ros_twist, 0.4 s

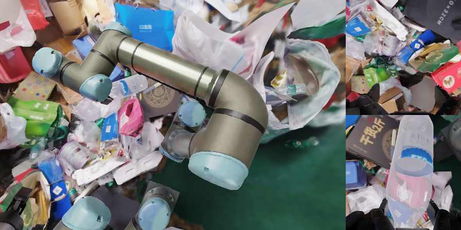R 362 -159 557, -12 -11 -99, -84 53 5, 62. L 378 279 716, 45 3 -89, -1 100 3, 87. Camera 12 -14 1308, 8 -21 -98, -94 -35 0

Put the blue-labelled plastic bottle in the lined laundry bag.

right_twist: {linear: {x: -0.043, y: -0.254, z: 0.128}, angular: {x: -0.06, y: -0.12, z: -0.76}}
right_gripper: {position: 0.022}
left_twist: {linear: {x: 0.000, y: 0.000, z: 0.000}, angular: {x: 0.00, y: 0.00, z: 0.00}}
left_gripper: {position: 0.087}
